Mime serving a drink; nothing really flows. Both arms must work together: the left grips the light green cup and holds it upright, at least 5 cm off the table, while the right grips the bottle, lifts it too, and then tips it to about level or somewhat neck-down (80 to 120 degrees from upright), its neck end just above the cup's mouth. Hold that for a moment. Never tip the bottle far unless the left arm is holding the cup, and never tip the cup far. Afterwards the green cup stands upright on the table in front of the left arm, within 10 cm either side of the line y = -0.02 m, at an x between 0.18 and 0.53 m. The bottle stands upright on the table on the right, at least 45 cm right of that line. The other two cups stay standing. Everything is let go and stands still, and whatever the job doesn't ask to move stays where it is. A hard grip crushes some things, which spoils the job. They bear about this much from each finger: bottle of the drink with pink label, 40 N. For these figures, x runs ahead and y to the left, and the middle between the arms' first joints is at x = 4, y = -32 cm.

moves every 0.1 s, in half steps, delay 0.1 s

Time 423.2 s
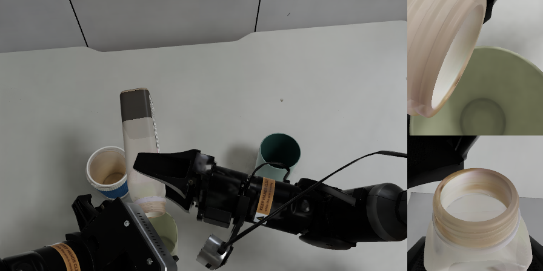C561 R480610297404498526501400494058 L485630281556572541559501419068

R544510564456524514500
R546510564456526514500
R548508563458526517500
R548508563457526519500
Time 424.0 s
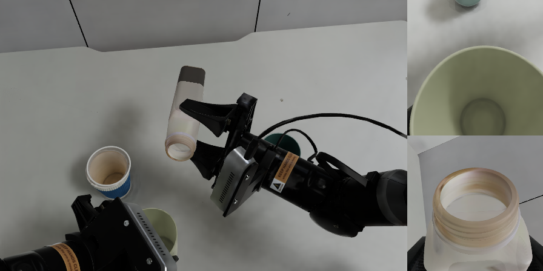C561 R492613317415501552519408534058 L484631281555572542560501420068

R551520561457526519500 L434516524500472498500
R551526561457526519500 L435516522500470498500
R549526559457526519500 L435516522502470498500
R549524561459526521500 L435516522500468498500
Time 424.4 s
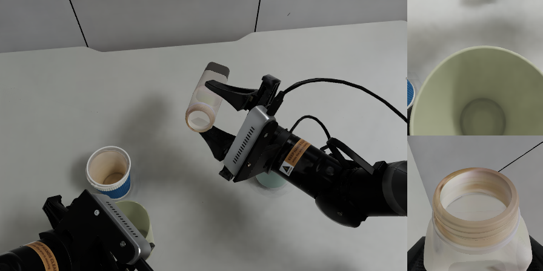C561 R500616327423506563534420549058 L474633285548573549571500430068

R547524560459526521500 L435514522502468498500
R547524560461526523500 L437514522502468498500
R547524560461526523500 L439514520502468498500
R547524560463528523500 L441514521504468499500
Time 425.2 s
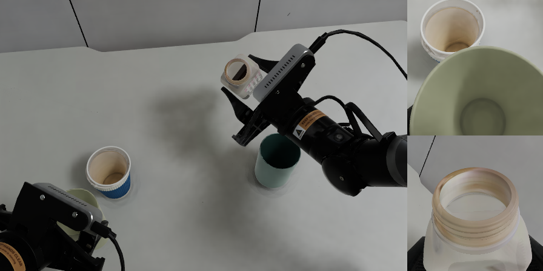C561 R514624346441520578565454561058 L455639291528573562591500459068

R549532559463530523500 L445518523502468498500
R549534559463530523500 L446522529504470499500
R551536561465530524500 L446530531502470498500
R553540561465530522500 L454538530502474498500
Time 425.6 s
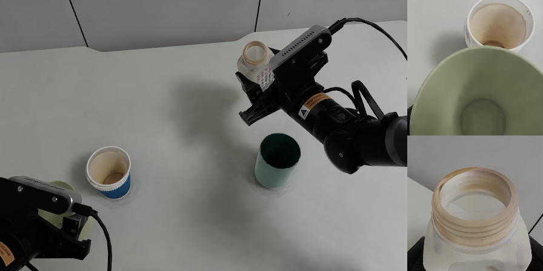C561 R522629356451530582579475556058 L446642296517572567597500475068

R555544561467532522500 L462540529502480498500
R539532541476522515500 L475528521504488499500
R536536537482520514500 L486522514504494499500
R534538537484518512500 L491522507
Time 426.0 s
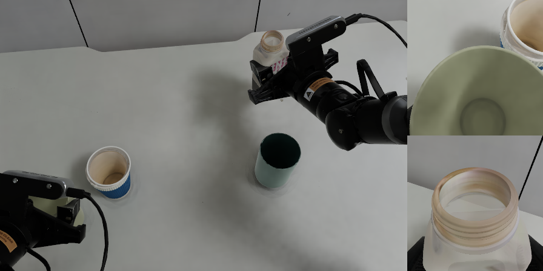C561 R529636365460539583588491546058 L440648300510573568599500484068

R533540539487518510500 L493522505502496498500
R526528530491514509500 L496518503
R518526518493510505500 L496516501
R514526514496508503500 L496514499
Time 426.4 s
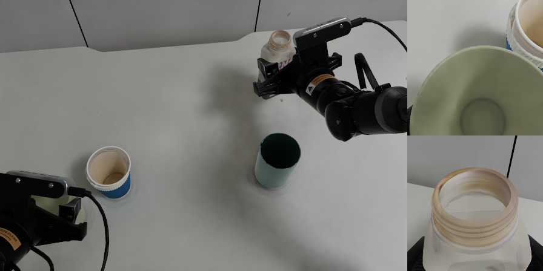C561 R534642370465543583592498539058 L440651301510572568599500486068

R513524512498506504500 L496514498
R511520511499506504500 L494514497
R509510509501506504500 L494510497
R505506509503504504500 L497510496
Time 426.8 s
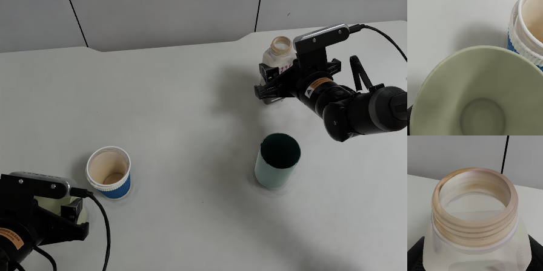C561 R535647371467546582593499538058 L440653302510572568599500486068

R503506506503504504500 L497510494
R503508504503504504500 L497512494
R504508502 L497512494
R504506502 L497508494
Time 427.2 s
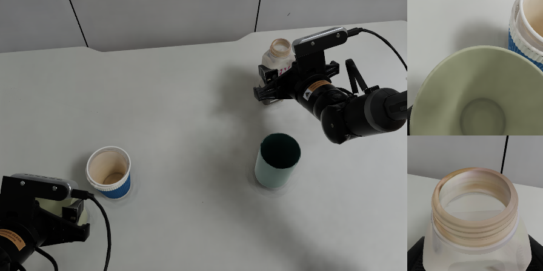C561 R535649372467545583593499537058 L440655302510572569599500486068

R504504501 L497504494
R504504499 L497504492
R504506499 L497506492
R504506499 L497504492
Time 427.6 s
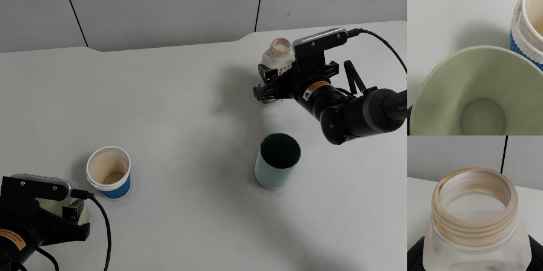C561 R535649372467544584593499537058 L440655302510572569599500486068

R504506499 L497504492
R504504499 L497506492
R504504497 L497504494
R502504496 L497504494
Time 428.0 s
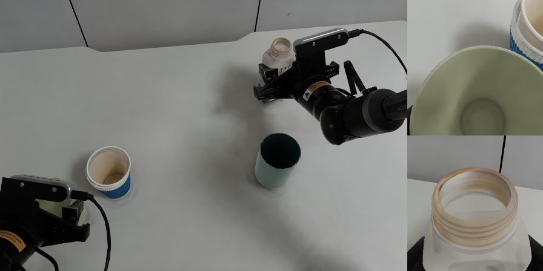C561 R535649372468543584593500536058 L440655302510571570599500486068

R502504496 L499504494
R502504496 L499504494
R502504496 L499504494
R502504498 L499504496
L499504496
L499504496
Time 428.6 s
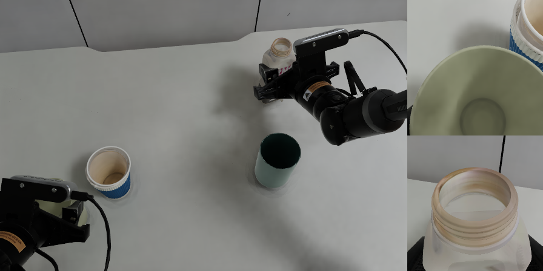C561 R536649372468543584593500536058 L440655302510571570599500486068

L499504496
L499504496
L499504496
L499504496
L501504496
R500502498500500498538 L500504498498500502532
R500502498500500498538 L500502498498500502532
R498500500500498500525 L501498504500500500520
R498496502500498500505 L504488515
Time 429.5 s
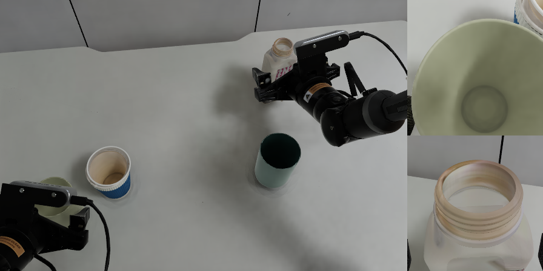C561 R536650372468544584593500535092 L439657299509574567599500487098

R498496502 L504486517506502499500
R496496501 L504488515506502499500
R496496501 L504490513
R502482482 L501468506
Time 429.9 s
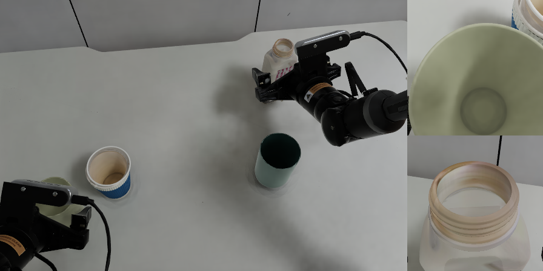C561 R536650372469544584594500535095 L439656300509573567599500486099

R510466467 L500446500
R519448444 L498422488
R525440431 L495414477
R528438423 L493408473
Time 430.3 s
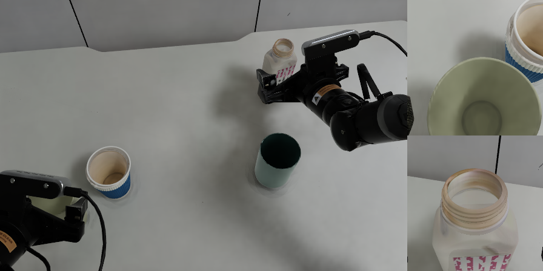C561 R538644366468544584593500536095 L440646301510570570599500486099

R530438421 L493408473494500499500
R521460448 L499442478494502499500
R512482473 L502474484
R503498490 L501496492
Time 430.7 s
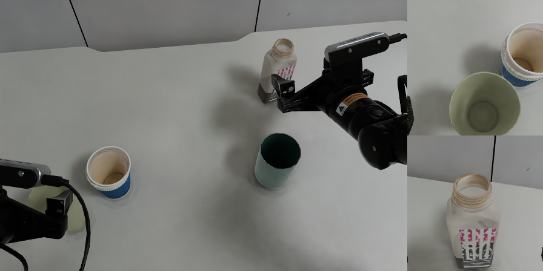C561 R542635356468543584593500536095 L439632298509571570599500487099

R503502494 L501500496
R502500496
R501500496
hold
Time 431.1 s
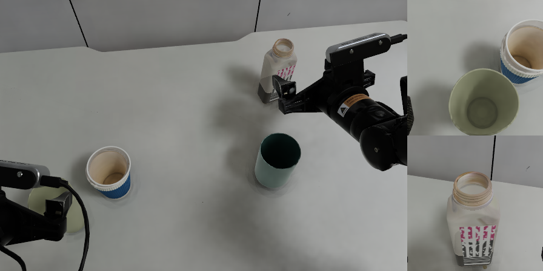C561 R543635356468544584593500536095 L439632297509572569599500487099

hold
hold
hold
hold
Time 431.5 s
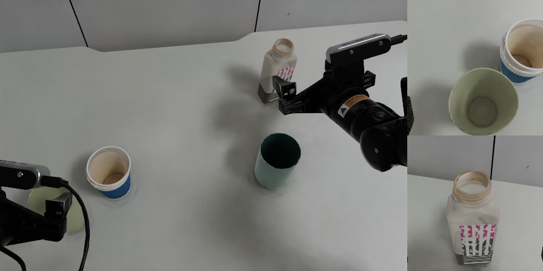C561 R543635355468544584593500536095 L439632297509572569599500487099

hold
hold
hold
hold
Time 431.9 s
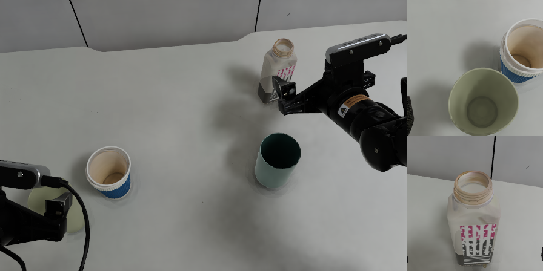C561 R543635355468544584593500536095 L439632297509572569599500486099

hold
hold
hold
hold
